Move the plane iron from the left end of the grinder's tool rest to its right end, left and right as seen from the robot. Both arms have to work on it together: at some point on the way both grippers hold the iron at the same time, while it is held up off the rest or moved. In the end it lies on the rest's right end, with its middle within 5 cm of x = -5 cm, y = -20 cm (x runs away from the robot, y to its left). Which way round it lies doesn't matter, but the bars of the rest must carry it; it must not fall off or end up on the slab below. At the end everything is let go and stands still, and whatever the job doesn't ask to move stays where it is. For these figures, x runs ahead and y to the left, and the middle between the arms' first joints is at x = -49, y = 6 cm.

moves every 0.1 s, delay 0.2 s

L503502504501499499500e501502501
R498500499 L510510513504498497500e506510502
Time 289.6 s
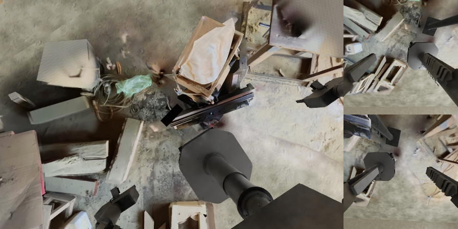C588 R646701276498600501582501557078e703658273 L451702171500600501583499555078e442658115

R498500499 L520517527508496495500e513519504
R498500499 L530523540512493492500e519527505
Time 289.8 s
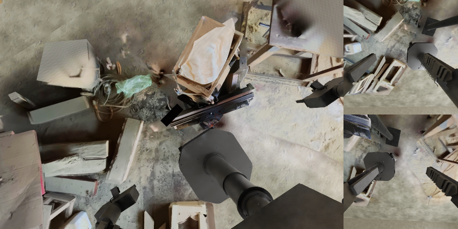C588 R646701276498600501582501557078e703658273 L452703172501600503583497556078e443659115

L537526550516491489500e526533505
L542526556518489487500e533538504
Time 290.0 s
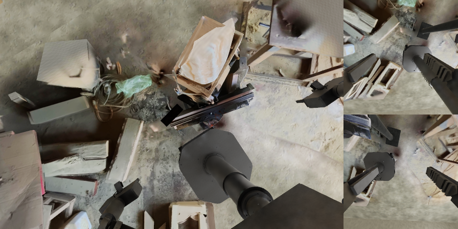C588 R646701276498600501582501557078e703658273 L457706180505599511580489559078e446663116

L546524559519487486500e540540503
L546520560520484485500e546540501
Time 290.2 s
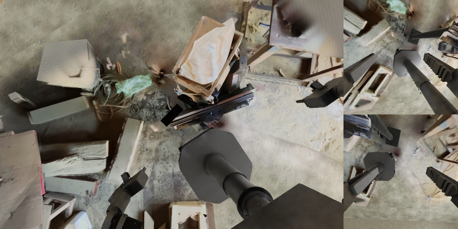C588 R646701276498600501582501557078e703658273 L464711191512596524574475562078e452670117

L542516557520482484500e552539498
L538512552519481484500e556536495
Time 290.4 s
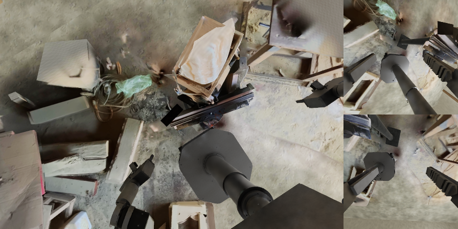C588 R646701276498600501582501557078e703658273 L474715205519590540564458565078e460679118

L532508546518480484500e559531493
L525506538518480486500e560526490
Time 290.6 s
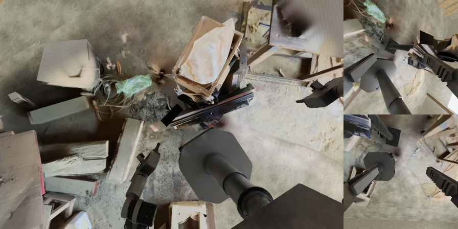C588 R646701276498600501582501557078e703658273 L482718217522580556549441565078e471686118

L518505529516481487500e559520489
L512504521513482488500e556514490
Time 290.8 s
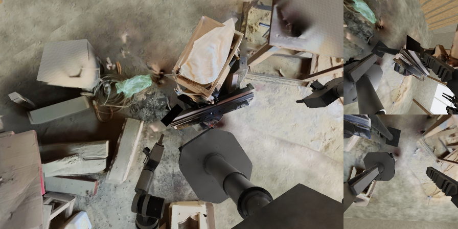C588 R646701276498600501582501557078e703658273 L488719229519566573527425560078e487694116

L508503514511483490500e551509490
L506503508509485493500e545505490
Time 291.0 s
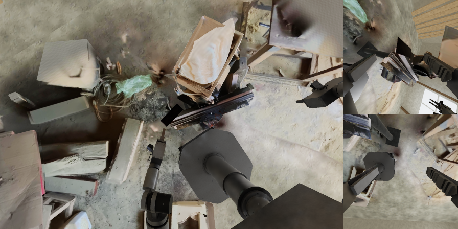C588 R646701276498600501582501557078e703658273 L490719233516558580516419556078e496696115

L504503503507488494500e537502491
L503502500505492496500e527500493
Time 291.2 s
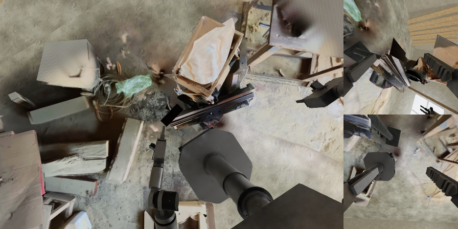C588 R646701276498600501582501557078e703658273 L491719236509551586504414550078e506698113

L502502499503495498500e516500496
L502502499e506500498
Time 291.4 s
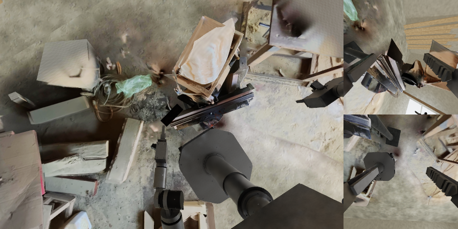C588 R646701276498600501582501557078e703658273 L491719237503545589496411545078e513698112

L502502499
L502502499
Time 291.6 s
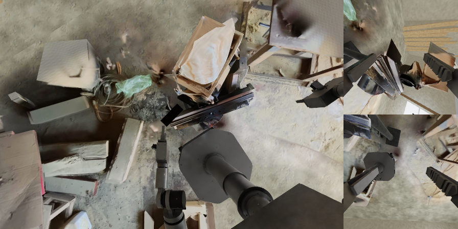C588 R646701276498600501582501557078e703658273 L491720237501544590494410544078e515698111

L502502499
L502502499
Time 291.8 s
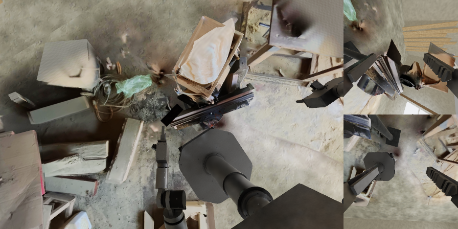C588 R646701276498600501582501557078e703658273 L491720237501544590494410544078e515698111

hold
hold
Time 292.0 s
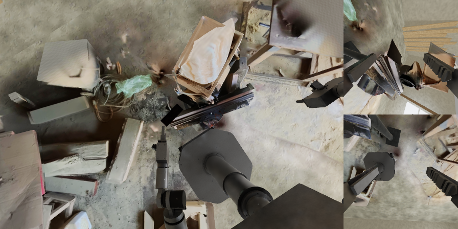C588 R646701276498600501582501557078e703658273 L491720236501544590494411544078e515698111

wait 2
R498500500499504500494 L499504502504500500473
R495500501497508501494 L499509503509500500473
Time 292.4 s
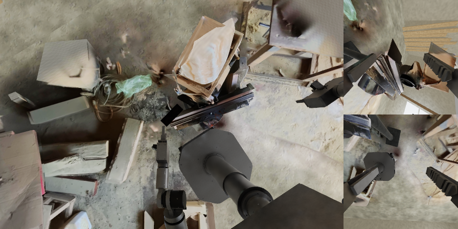C588 R646701276498600501582501557078e703658273 L491720236501544590494411544078e515698111

R491500502496513502500e500491505 L499512503510499499490
R489500502495517502500e500489506 L499512503510499499500e481503486
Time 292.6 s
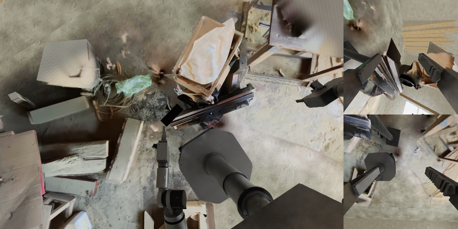C588 R646701276498600500585502553074e703658273 L492721237501540592494409540057e515698110

R489500503494518501500 L498511503510499500500e477502489
R487500503494518501500 L498511502510500501500
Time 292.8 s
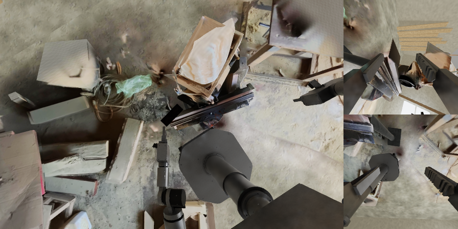C588 R643701276495600496591506541073e702656274 L491724238501531595492405531052e511699106

R487500503494518502500 L499510505509500500500
R488500502494518502500 L499509507507500500500
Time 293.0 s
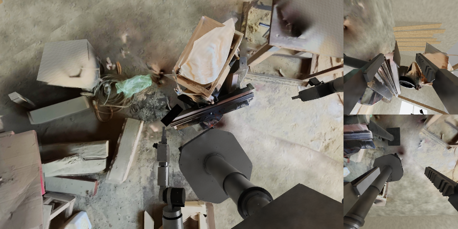C588 R642701277495600494595507530073e702655274 L491727238500526596493404526052e508699104

R488499502494518502500e499496502 L500506510505500500500
R487499502494518502500e499496502 L500505511
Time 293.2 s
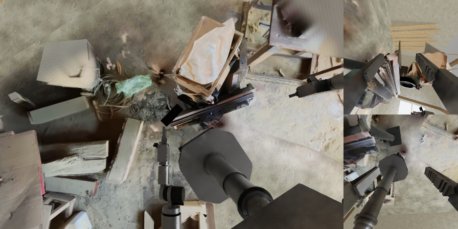C588 R639701278492599490598509516073e700656275 L491730239500521598492402521052e504699104

R488500503495518502500 L500503511
R488500502495517502500 L500502512501500500500
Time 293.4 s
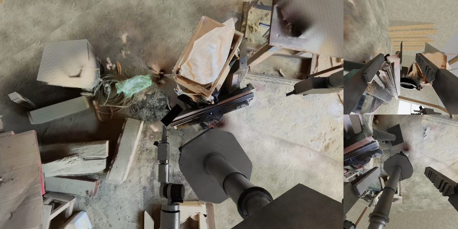C588 R636701278489598487599511502073e699655275 L491731241500518598493402518052e502699107

R488500502494518502500 L500502512501500500483
R488500502494518502500 L499501511501500500483
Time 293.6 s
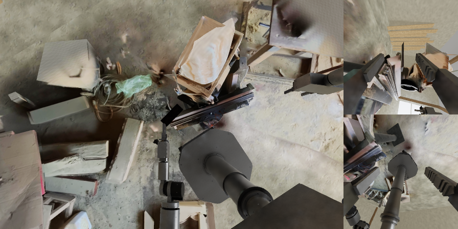C588 R633701279486598485598512488073e699655275 L491732243500518598493402518052e502698109

R487500503494518502500 L500501510500500500494
R487500503494518502500 L500500509
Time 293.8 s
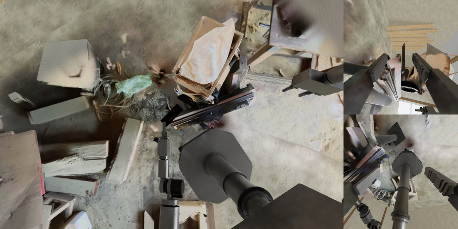C588 R631701279482597483596513474073e699656275 L491733245500517599493402517039e501698112

R488500502494518502500 L500500505500500500464
R488500502494518501500 L500500501500499500464
